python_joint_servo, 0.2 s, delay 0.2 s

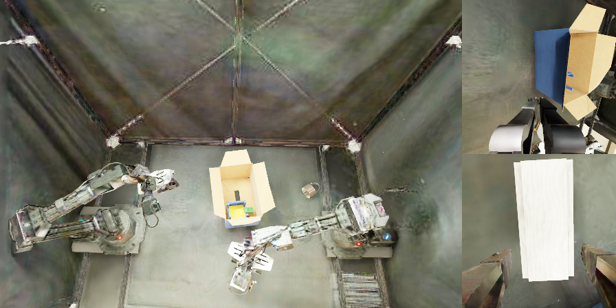R joints 12 11 3 16 66 -62, -147 -46 158, -28 10 -95, 37 93 -1, 52. L joints 32 -39 36 -15 61 117, 112 213 271, 9 -56 -82, 13 -81 57, 0. Camera -234 23 1239, 44 -1 -90, 2 -100 1
right.servo_j([0.205, 0.187, 0.060, 0.286, 1.147, -1.079])
right.gripper.move(0.052)
left.servo_j([0.567, -0.681, 0.629, -0.268, 1.058, 2.044])
left.gripper.move(0.000)

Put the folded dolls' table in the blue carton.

right.servo_j([0.214, 0.228, 0.079, 0.295, 1.083, -1.090])
